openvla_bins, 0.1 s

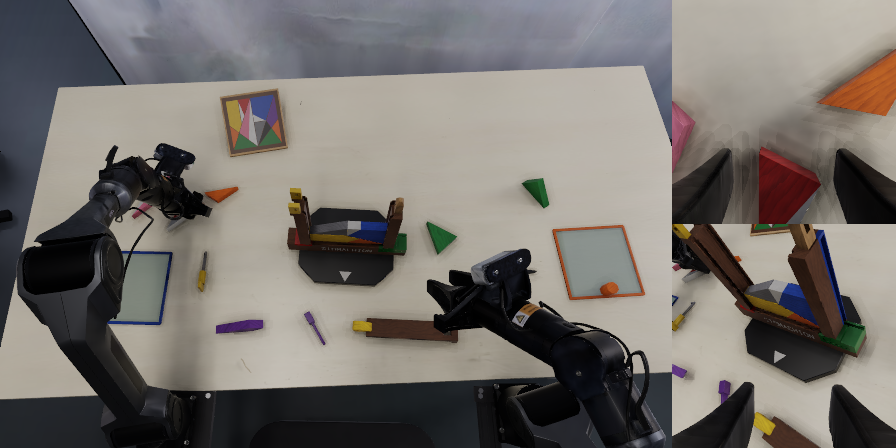R 164 89 698, -54 -27 79, 84 -26 48, 38. L -310 -45 977, 12 12 99, 92 37 -16, 52. Camera 907, -1 -37 -93

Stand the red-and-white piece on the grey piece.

128 128 128 128 128 128 100 128 128 128 128 128 128 125
